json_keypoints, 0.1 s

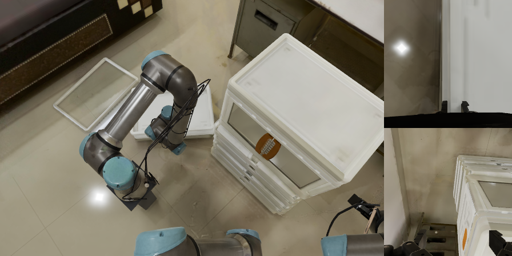R 378 -371 837, 49 -1 -87, 1 100 0, 87. L 398 461 104, 7 8 -99, 70 71 11, 21. Camera -7 -60 1572, 31 27 -91, 66 -75 0
{"right": {"points": [318.9, -370.1, 941.6, 377.3, -424.7, 837.3, 378.7, -317.7, 837.0]}, "left": {"points": [389.1, 451.9, 223.0, 412.0, 476.0, 105.9, 383.5, 446.8, 101.5]}}

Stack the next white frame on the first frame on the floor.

{"left": {"points": [379.2, 506.0, 261.6, 393.3, 524.1, 143.3, 380.7, 508.5, 141.2]}}
